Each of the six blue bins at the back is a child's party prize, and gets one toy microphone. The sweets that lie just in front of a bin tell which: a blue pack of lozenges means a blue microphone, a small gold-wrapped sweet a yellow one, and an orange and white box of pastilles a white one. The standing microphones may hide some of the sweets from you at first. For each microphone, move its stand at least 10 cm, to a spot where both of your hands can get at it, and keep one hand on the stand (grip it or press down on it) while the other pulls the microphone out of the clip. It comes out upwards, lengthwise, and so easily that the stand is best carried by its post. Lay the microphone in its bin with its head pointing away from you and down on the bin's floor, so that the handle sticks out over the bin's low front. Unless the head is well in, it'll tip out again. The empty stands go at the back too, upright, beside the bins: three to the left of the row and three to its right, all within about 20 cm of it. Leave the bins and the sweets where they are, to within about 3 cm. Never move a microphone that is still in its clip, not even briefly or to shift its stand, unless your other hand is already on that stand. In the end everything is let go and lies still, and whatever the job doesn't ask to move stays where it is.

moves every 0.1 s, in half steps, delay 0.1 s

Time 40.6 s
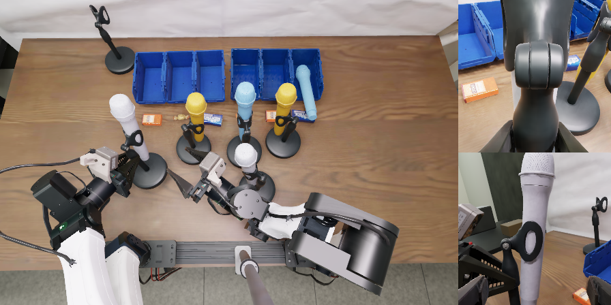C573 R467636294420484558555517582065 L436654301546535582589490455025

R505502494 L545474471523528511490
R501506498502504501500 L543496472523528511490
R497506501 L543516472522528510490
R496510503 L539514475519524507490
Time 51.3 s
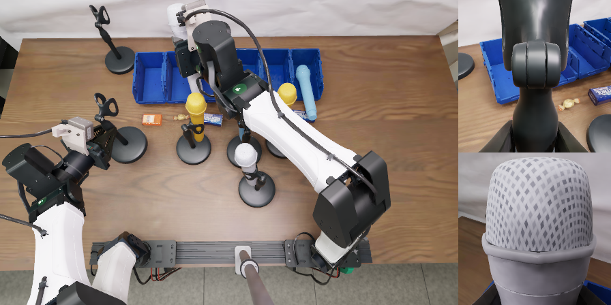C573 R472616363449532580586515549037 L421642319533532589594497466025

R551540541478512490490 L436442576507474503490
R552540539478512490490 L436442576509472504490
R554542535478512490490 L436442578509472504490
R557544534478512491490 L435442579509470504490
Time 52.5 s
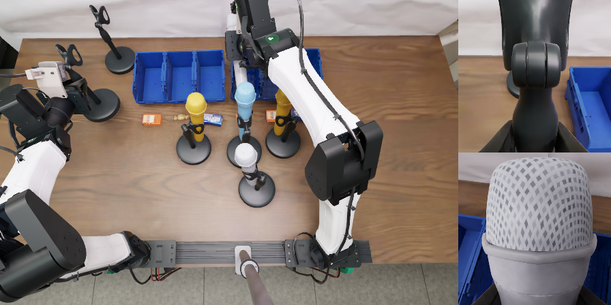C573 R504640378474570566596514523037 L397642351501537593600497500025

R558558513475510497490 L433442579514466507490
R556558509477510498490 L435442575514466507490
R556558507476510499490 L434442572515466510490
R556560503474510498490 L436446571515466510490
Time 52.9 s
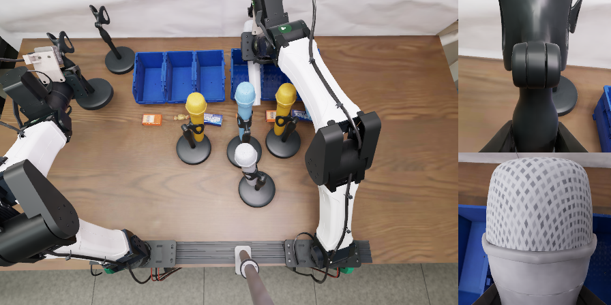C573 R515649380480580557598514514037 L389644362489538592599498513025

R552558503476510499490 L439446566515468510490
R552560499474508498490 L438452563517468511490
R549564495471506499490 L434456563516466512490
R540554495478504500490 L441454553516470512490
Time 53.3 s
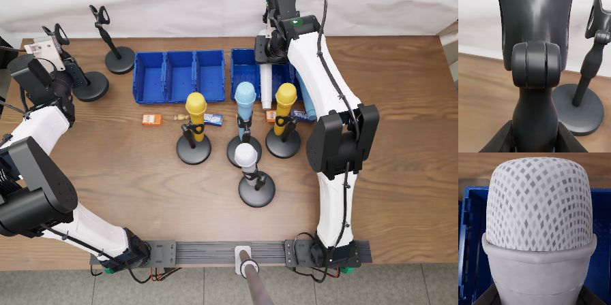C573 R526659380485589543599514504037 L381648372476538589597500526025

R538560490475502501490 L441466547516470512490
R537564478470500501490 L442476545518470513490
R523548485479498503490 L455464538518476513490
R509556491484496501490 L468480525515482510490
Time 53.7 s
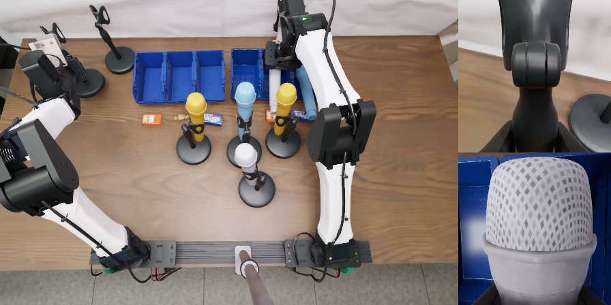C573 R534668378486594530599515497037 L375656378466538586593503536025

R496554494487494500490 L476482517518488509490
R493558492485492499490 L481486515518490509490
R494552490487492500490 L488494507511490505490
R494546490488494501490 L492504503507492503490
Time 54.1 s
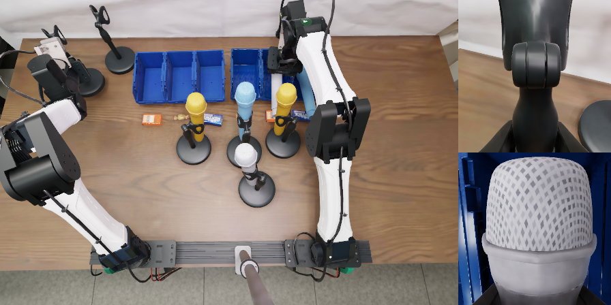C573 R535675378486596525599516496037 L374659380464533587593503537025

R495536491491496500490 L495502502508494502490
R495532493491496500490 L497498505510494503490
R495530491492496498490 L499492506510494503490
R495530491492496498490 L499488506510494503490
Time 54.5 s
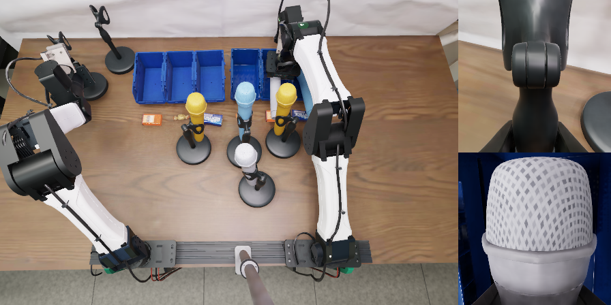C573 R534680377485597521599516496037 L374664380464533587593502538025

R496528489492498498490 L500492504506496501490
R497528492492498498490 L498498504507496499490
R498528490492498498490 L500502504505496498490
R497526492492498498490 L499504502504496500490
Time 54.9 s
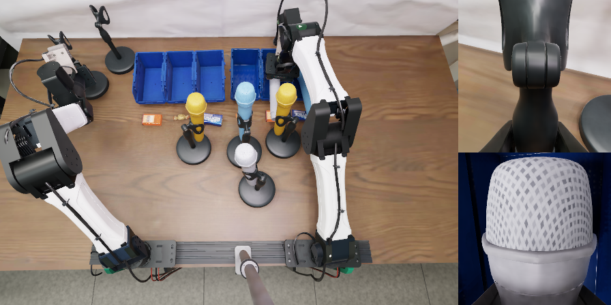C573 R534682377486597519599515495037 L374664380464531588593501538025

R495520491494498499490
R495516491
R495514491
R495514491
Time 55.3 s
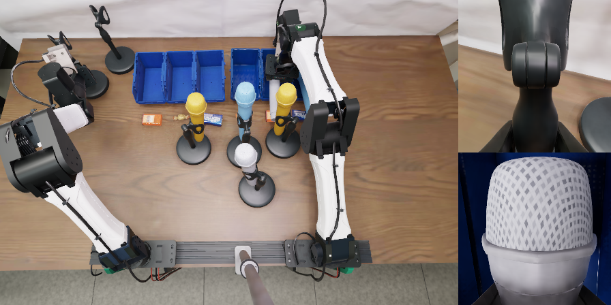C573 R534683377486597518599515495037 L374664380464530588593501538025

R496514489
R496514489
R496514489
R496514489
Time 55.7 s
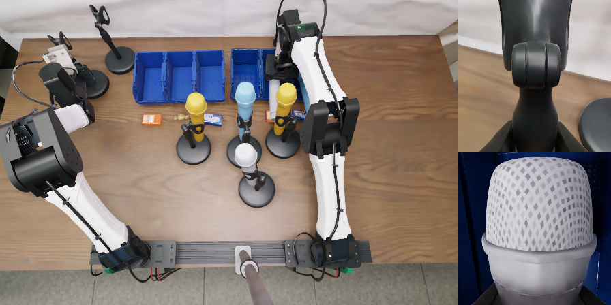C573 R534683377486597518599515495037 L374664380463530588592501538025

R496514489
R496514489
R498514490494498499490
R498514490
R498512490
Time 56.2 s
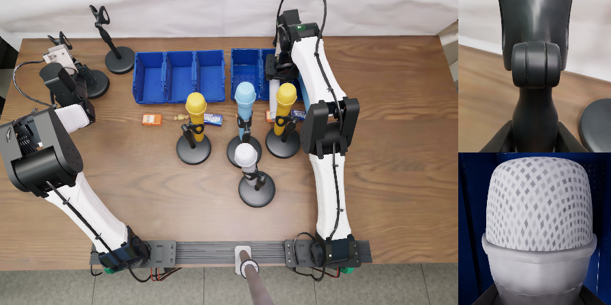C573 R534684377486597518599515495037 L374664381463530588592501539025

R496510494
R496508494
R496508494
R496510494
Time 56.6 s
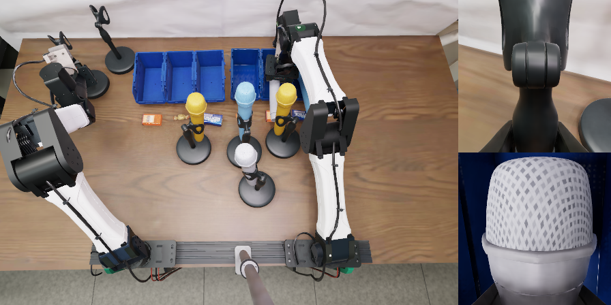C573 R534684377486597517599515495037 L374664381463530588592501539025

R498510495
R498510495
R496510494
R496510494
R496510494
R496510494
R499500497498500499514 L500500500500500500540
R502490501500500500512 L498500499500500500540
R496462498509502500510 L507482481500500500540
R492442494516502499500 L514464462498500499514
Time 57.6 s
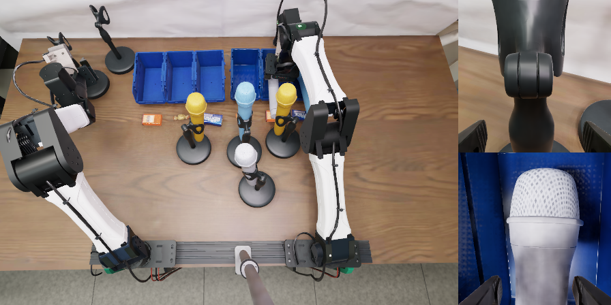C573 R534682378486597519599515495048 L374664380463529588592501539065

R494420486517502497500 L532440449500504500496
R497388492523502498500 L544398450510508503492
R506384487525494499527 L563382453513514504500
R518400473521486497527 L577394451513520502500
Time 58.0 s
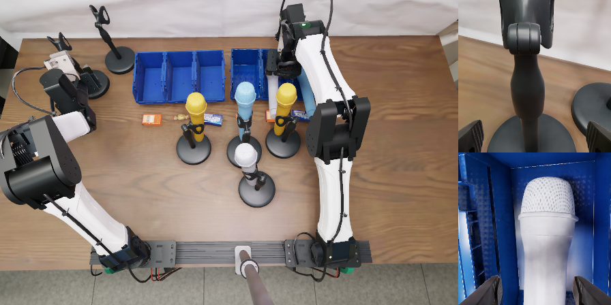C573 R534674377485595527598517495055 L379661372464532588593501538067

R526422459517480497513 L583416453509524500500
R531436455515474496500 L583430458507524499500
R535446455514474498500 L575440465507524499500
R533448451513470500500 L577444466507524499500
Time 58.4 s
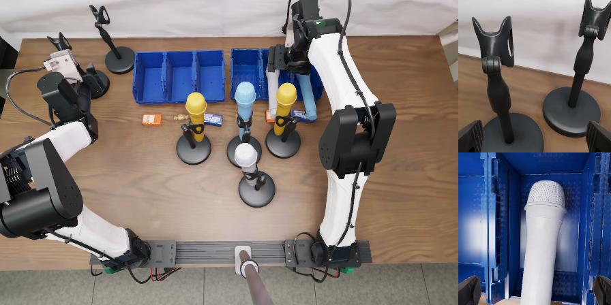C573 R538663373483592535598517503074 L391649365472528592595499530067

R530450443515466501500 L578444462509524500500
R526450442517464502500 L581444462509524500500
R524450436519464502500 L581442462510526498500
R522452431518462504500 L581444462510526498500
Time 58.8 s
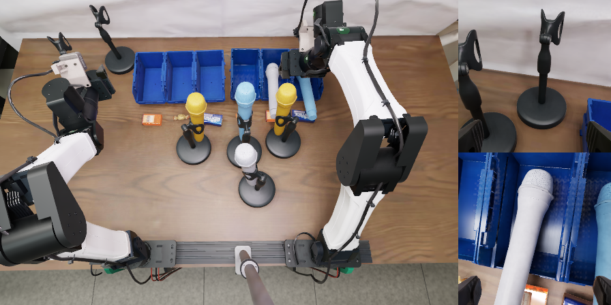C573 R544657366477589539597518516074 L403643360481525595598498520067

R522458428518462504500 L582448460508526497500
R517462424520460505500 L585450459508528497500
R513466419522460506500 L585450459508528497500
R510466416522460506500 L585452457511528496500
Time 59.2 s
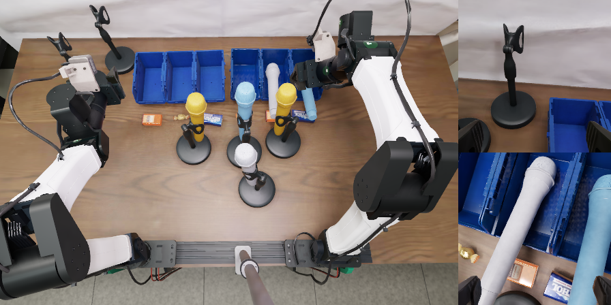C573 R550651356469585542593519531074 L415637354493521597600498508067

R500472440517468506500 L561464470508520497500
R496476440519468507500 L560468467506520496500
R493484428519468507500 L565468463505522494500
R497484410521466508500 L580460454507526495500
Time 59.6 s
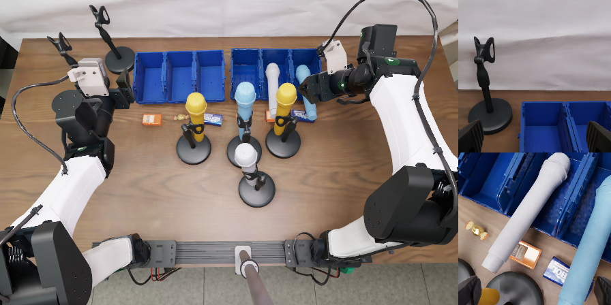C573 R552648345459580544587520545074 L427632349504517598600497497067

R494480435517472506500 L559464466507520495500
R489482437519470507500 L559468466507520495500
R484494423518470509500 L564474460505522494500
R485500404520466510500 L579470452505526494500
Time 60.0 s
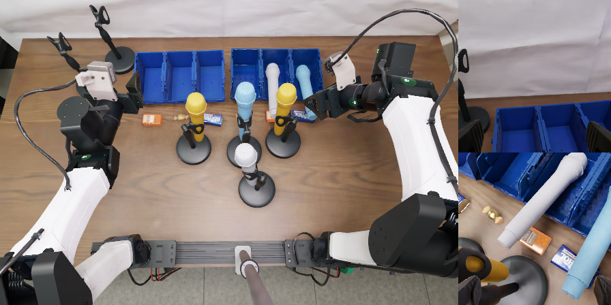C573 R553645335451575545581519556074 L437627344513513598599496487067

R486492429519474507500 L556470463505520494500
R479494430521472508500 L555472465505520494500
R474504421519472511500 L562478459503522493500
R474510407521470512500 L577472451505526494500
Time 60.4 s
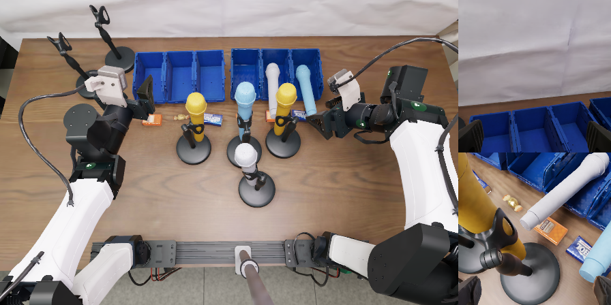C573 R553645324444569547574517565074 L446623339523510597597495477067

R475504432517474511500 L554474462505520494500
R471504432520474510500 L552478461503520493500
R465510425521474512500 L561482456502522492500
R462514408521474512500 L575476447503526493500
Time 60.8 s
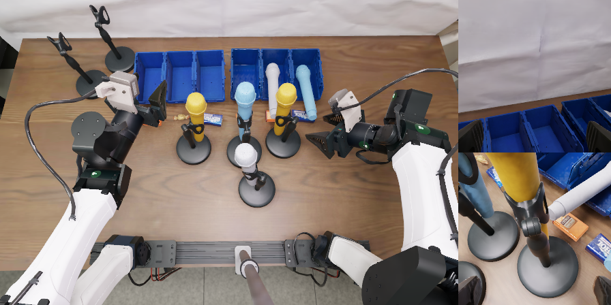C573 R551646315438563546568515572074 L455619335532506595595494468067

R458514413524474514500 L575472446504526491500
R454516416526474515500 L573476446504526491500
R453518417526474515500 L570482447502524492500
R449520422526476515500 L568484446502524492500
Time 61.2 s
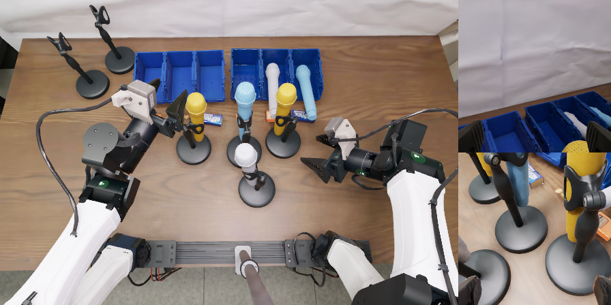C573 R546649300429554544559513580074 L470614326548501588587492452067

R448520428528478516500 L568482446502524492500
R447520430525480517500 L562484450502522492500
R447522434523482516500 L560482449500520491500
R446524438522482515500 L560482449501520489500
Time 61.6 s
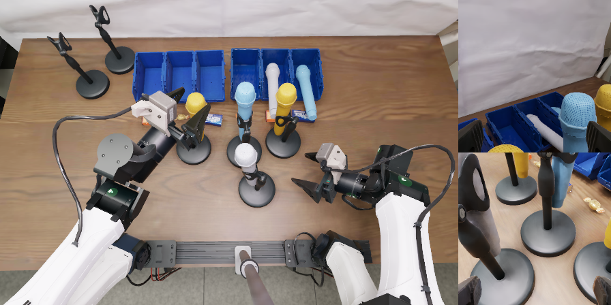C573 R539653290422545543551506586074 L483612318561498579579490439067

R449522444517484515500 L554480453501518489500
R449524455515484514500 L552480452501518489500
R443528461513484515500 L555480451500518491500
R449526464506486516500 L545480457500514491500
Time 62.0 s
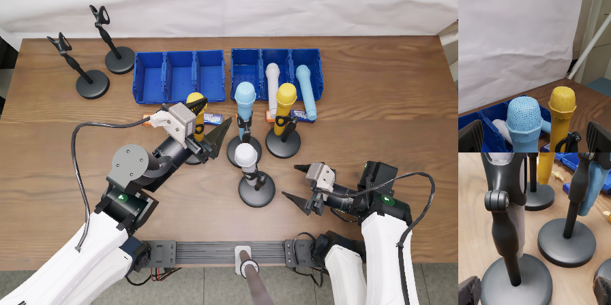C573 R533656285418538543546497589074 L494610310570495572571488430067

R445526476489494517500 L538480463500512491500
R444524491486496515500 L533478469500510491500
R446530492472502516500 L531480473498510490500
R461540492460508514500 L523482480499508493500
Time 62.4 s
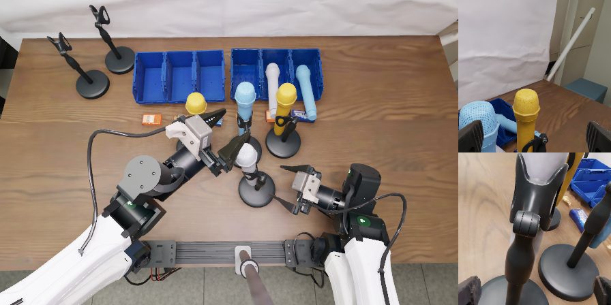C573 R524655285413529541537483591074 L503608303577493564563485423067

R471544495461510508500 L516482486499506493500
R479540498470510503500 L512480488499504493500
R483540498475508501500 L510480489499504493500
R487542498478508500500 L508480493500502496500
